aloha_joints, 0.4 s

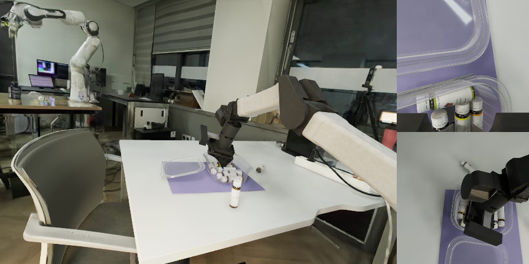R joints 7 158 140 -45 -4 -73, 610 43 36, 42 11 -90, 90 -18 40, 25. Camera -80 371 307, 94 -28 -20, -26 -96 12
[0.123, 2.764, 2.436, -0.793, -0.063, -1.276, 0.34]

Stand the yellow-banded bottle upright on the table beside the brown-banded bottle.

[0.123, 2.792, 2.444, -0.800, -0.065, -1.275, 0.35]
